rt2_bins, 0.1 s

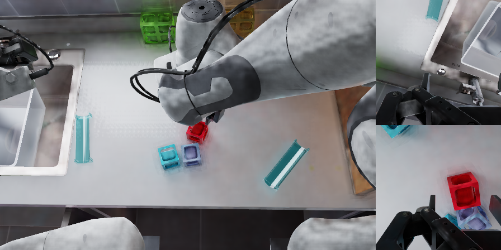R 362 44 88, -11 7 -99, -57 -82 1, 71. L 349 402 314, 27 11 -96, -39 92 0, 88. Camera -2 2 912, 37 7 -92, 2 -100 -7

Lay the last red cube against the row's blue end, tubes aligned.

0 125 128 126 126 125 134 50 128 128 128 128 128 128 0
